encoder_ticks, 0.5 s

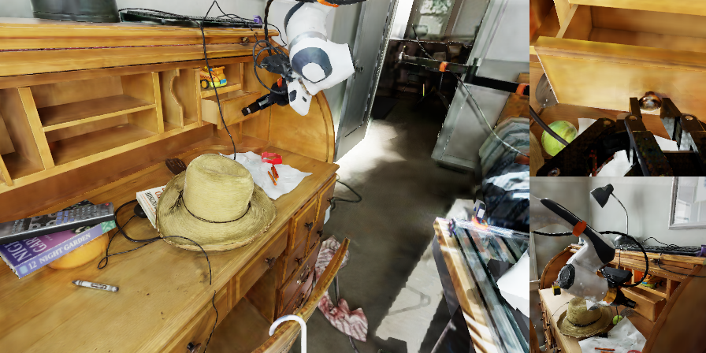R joints -22 31 -7 -101 120 158 50, 691 -363 193, 83 -11 -54, -13 -99 0, 22. Camera 385 461 439, 24 -84 -48, -95 -31 6
1801,2401,1963,893,3410,3846,2612,22

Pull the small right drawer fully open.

1791,2342,1958,800,3454,3810,2546,0
